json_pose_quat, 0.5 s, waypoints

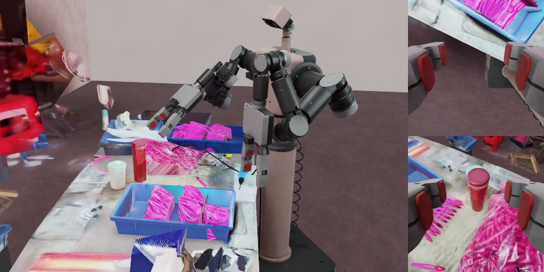R 572 -124 232, 77 15 -62, 17 -98 -3, 106. L 343 412 202, 1 -3 -100, -2 -100 3, 106. Camera 996 1677 874, -32 -88 -34, -94 34 0
{"right": {"position": [0.572, -0.124, 0.232], "rotation": [0.051, -0.896, -0.073, -0.435], "gripper": 0.106}, "left": {"position": [0.343, 0.412, 0.202], "rotation": [0.016, 1.000, -0.008, 0.007], "gripper": 0.106}}

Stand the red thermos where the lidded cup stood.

{"right": {"position": [0.626, -0.129, 0.175], "rotation": [0.069, -0.877, -0.106, -0.463]}}
